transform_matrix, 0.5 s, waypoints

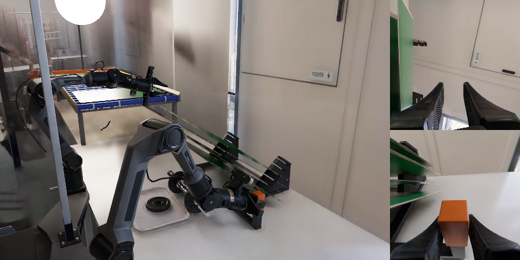R 489 -215 100, 93 6 -36, 4 -100 -5, 32. L 395 305 393, 96 0 -27, 27 15 95, 26. Camera -114 -886 610, 46 84 -29, 87 -48 0
right matrix: 0.366 0.041 0.930 0.489 -0.036 -0.998 0.058 -0.215 0.930 -0.055 -0.364 0.100; gripper: 0.032
left matrix: -0.038 0.267 0.963 0.395 0.988 0.152 -0.003 0.305 -0.147 0.952 -0.270 0.393; gripper: 0.026

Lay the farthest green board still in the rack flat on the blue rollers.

right matrix: 0.366 0.040 0.930 0.489 -0.037 -0.998 0.057 -0.215 0.930 -0.056 -0.364 0.100; gripper: 0.000
left matrix: 0.252 0.524 0.814 0.362 0.948 0.035 -0.316 0.176 -0.194 0.851 -0.488 0.349; gripper: 0.025
